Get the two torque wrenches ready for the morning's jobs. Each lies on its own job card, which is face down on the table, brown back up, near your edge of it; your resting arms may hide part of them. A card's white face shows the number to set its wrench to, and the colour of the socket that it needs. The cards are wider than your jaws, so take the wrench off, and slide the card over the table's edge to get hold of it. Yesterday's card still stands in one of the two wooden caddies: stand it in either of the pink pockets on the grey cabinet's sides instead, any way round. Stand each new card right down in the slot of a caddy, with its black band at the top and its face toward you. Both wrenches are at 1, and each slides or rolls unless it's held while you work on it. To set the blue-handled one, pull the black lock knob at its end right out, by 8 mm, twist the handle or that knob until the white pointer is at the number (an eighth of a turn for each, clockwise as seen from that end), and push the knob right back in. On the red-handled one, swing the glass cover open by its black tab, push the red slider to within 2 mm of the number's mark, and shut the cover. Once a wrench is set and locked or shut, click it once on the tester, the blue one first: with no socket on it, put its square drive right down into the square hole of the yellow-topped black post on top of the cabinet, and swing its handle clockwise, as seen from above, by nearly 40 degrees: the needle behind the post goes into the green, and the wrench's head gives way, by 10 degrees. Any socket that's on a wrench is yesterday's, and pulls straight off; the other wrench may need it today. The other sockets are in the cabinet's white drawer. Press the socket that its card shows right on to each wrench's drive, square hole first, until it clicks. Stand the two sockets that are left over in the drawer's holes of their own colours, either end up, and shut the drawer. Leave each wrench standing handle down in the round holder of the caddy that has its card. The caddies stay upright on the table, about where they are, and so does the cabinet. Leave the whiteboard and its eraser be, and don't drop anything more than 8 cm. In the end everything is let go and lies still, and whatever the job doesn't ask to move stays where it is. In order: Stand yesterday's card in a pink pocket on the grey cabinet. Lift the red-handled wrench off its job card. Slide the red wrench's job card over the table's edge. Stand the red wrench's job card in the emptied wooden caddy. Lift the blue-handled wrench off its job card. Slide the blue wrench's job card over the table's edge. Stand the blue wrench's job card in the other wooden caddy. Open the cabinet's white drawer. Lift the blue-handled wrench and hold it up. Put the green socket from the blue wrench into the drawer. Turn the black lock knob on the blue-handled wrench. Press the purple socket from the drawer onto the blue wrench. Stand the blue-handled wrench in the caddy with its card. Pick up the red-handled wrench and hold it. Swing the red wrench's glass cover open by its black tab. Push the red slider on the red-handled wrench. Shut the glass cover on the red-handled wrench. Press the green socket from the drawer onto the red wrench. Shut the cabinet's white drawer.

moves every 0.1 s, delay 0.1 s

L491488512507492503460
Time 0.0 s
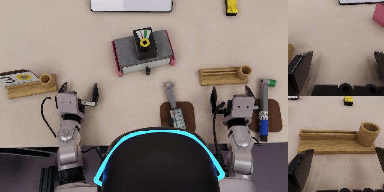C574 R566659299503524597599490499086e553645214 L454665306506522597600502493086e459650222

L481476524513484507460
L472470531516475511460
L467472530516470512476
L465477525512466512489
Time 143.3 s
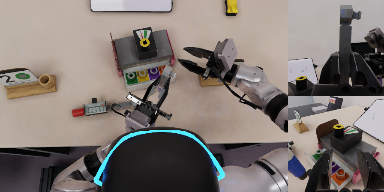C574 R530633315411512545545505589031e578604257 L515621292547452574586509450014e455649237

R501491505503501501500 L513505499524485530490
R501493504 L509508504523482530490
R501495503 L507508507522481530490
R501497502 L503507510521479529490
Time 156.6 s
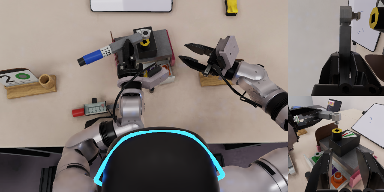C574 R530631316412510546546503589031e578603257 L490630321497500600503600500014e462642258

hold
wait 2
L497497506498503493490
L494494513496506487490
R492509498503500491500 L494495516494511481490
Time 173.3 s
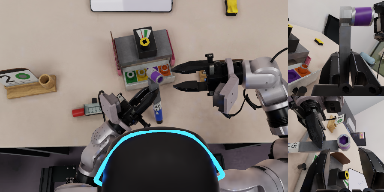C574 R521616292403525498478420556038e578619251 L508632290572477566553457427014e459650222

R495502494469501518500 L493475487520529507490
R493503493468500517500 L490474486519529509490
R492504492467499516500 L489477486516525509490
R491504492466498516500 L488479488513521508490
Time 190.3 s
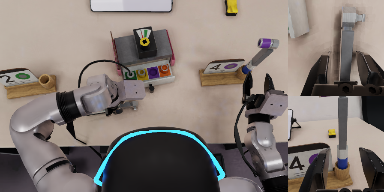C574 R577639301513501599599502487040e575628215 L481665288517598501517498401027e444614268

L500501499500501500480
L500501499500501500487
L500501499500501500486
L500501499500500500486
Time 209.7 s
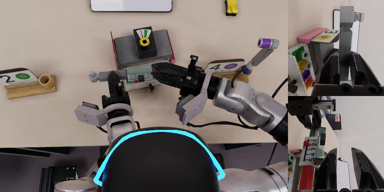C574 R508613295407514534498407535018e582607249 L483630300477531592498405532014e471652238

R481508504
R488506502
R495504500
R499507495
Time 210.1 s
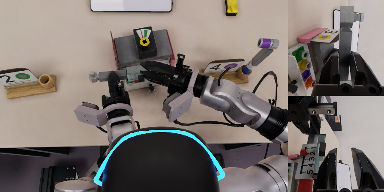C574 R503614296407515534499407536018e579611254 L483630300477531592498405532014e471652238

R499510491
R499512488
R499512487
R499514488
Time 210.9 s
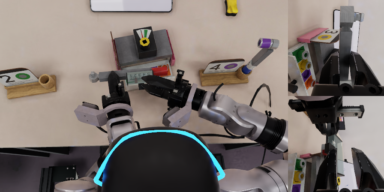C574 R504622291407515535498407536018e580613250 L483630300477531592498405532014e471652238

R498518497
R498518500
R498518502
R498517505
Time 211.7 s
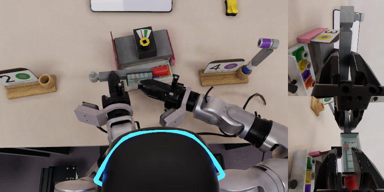C574 R503633293407516534498407536018e578619251 L483630300477531592498405532014e471652238

R498500498
R498500498
R498500498
R498499498
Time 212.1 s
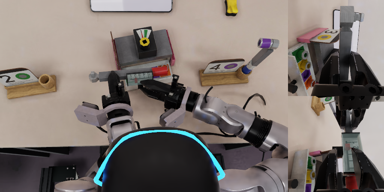C574 R503633293407516534497407536018e578619251 L483630300477531592498405532014e471652238

hold
hold
hold
hold
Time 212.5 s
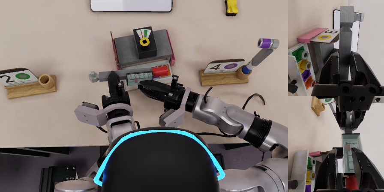C574 R502633293407516534497407536018e578619251 L483630300477531592498405532014e471652238

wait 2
R500501502
R500502503
R500502505
R501503506
R501502505
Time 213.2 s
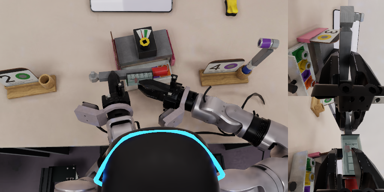C574 R502633293407515533498406535018e578620252 L483630300477531592498405532014e471652238

R502503504
R503503504
R500500500500500500500
hold
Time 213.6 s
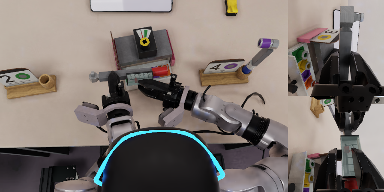C574 R501633293406514532498406535018e577620252 L483630300477531592498405532014e471652238

hold
hold
R508499494 L497490501509497510490
R515497488 L494481503517493520490
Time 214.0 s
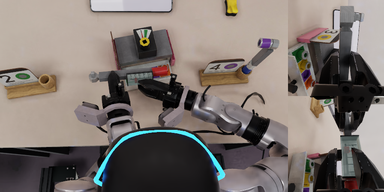C574 R502633293407515533498406535018e578619251 L483630300477530592499405531014e471652238

R519493483 L493475502522491528490
R518490482 L495474500523490530490e497501492
R517492500493503502512 L500473495523491533490e498501491
R515494518485508502512 L504473492522491535490
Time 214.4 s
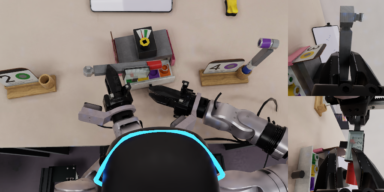C574 R509632289407516534497407536020e582614247 L481623301463498593528404509014e469652237

R519496534476513502507 L511475489521492537490
R525498540470516502500 L515478486519492537490
R529496540466517505500 L520482485517491538490
R531494538465518508500 L522484486515490539490
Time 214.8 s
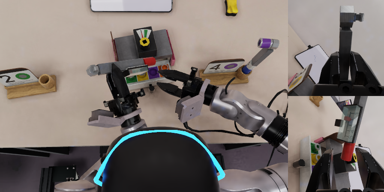C574 R514630299412525540504420559029e582609248 L485617298464461585566425494014e467652236

R534491534464517511500 L525488489513489540490
R535489531464517514500 L525490490511488540490
R534486526466516518500 L526492494510487539490e500500500
R533484522468515520500 L525494497509485539490
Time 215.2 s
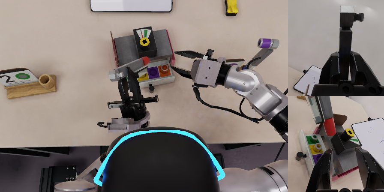C574 R524627309416534543525453585029e582606250 L494615295481437575594465495014e466652236

R527483516474512520500 L523497502508483538490
R523483512478510519500 L522499504507482538490
R517485508483507516500 L520500509506481538490
R515485506486506514500e500502501 L518501512505479537490
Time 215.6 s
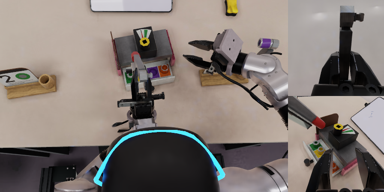C574 R532624314415530543542490590029e581605251 L502615297501426567599511511014e466651237

R510489505493504509500 L514502516503478536490
R506491504497503505500 L511503520501477535490
R504492503 L507505524498476534490
R503494502 L503505527496475534490
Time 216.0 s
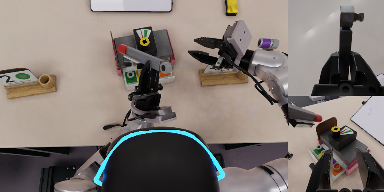C574 R534623315414528543546503589029e581606251 L507617303519430569579552532014e466651240

R503493503 L498507530492474532490
R504494503 L494508532490474530490
R503495502 L489509532486474525490
R502497501 L485511532483474523490
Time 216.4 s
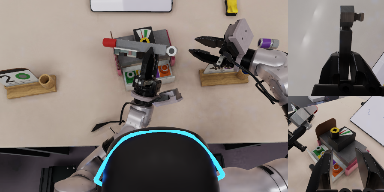C574 R535621315414527544547504588029e581605251 L506621313522448582541581541014e468650245

L480512528480475518490
L477511524480476514490
L475511517481476510490
L474510513482477508490
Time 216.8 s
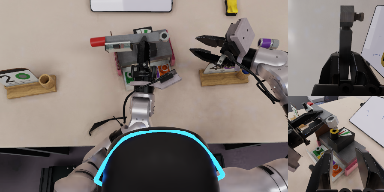C574 R535621316415527545547503588029e581605251 L500626322506475597513596524014e472648250

L476508506486480505490
L478506502489482504490
L480505500491484503490
L482503499493486503490e502492513
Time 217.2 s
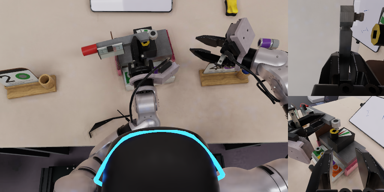C574 R535621316414526545547503588029e581605251 L494630323485496599503600505014e476646253

L488500499497491502490e498493512
L494497499501495501490
L498496499
L498494500
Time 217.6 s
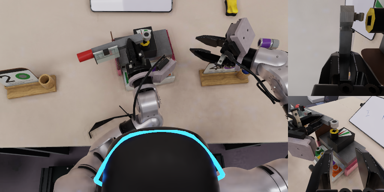C574 R535621316414526545547503588029e581605251 L491632322476502597501600498014e476644256

L499492500
L499492500503499500490
L499493500
L499497500
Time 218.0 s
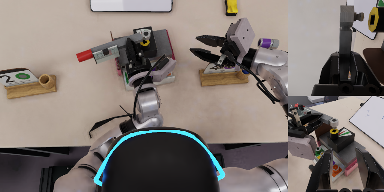C574 R535621316414526545547503588029e581605251 L491631322476501597501600500014e477644256

L499499500
L499499501
hold
hold
hold
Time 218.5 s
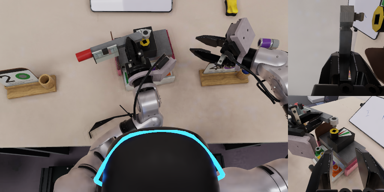C574 R535621316414526545547503588029e581605251 L491630322475500597501600501014e477644256

hold
L500504499
L500507499
L499510498501500500490
L499511498e496500502
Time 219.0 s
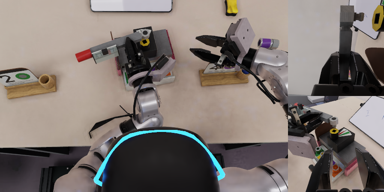C574 R535621316414526545547503588029e581605251 L490631322475499597501600502014e477644256

L500508498e496498503
L501505499
L501503499
hold
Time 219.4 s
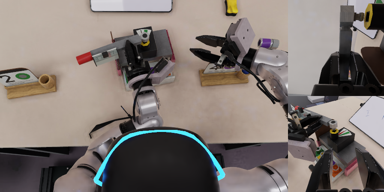C574 R535621316414526545547503588029e581605251 L490633322475498597501600502014e475644256

hold
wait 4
L500501500
L500503500
L500504500
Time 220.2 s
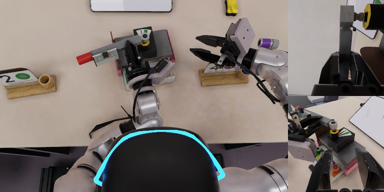C574 R535621316414526545547503588029e581605251 L490633322475498597501600502014e475644256

L500505500
L500505500
L500504500
L500503500
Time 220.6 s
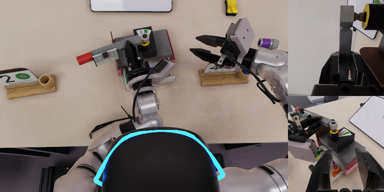C574 R535621316414526545547503588029e581605251 L490634322475498597501600503014e475644256

L500503500
L500504500
L500505500
L500507500
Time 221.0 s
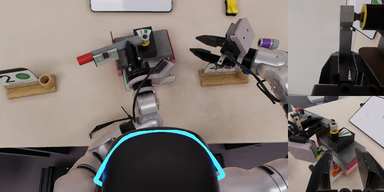C574 R535621316414526545547503588029e581605251 L490635322475498597501600502014e475645256

L500508500
L500510500
L500509500
L501507500
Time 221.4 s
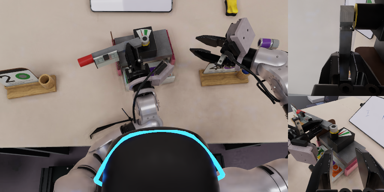C574 R535621316414526545547503588029e581605251 L490637322475497597501600503014e476645255

L501506500
L500504500
L500504500
L500504500
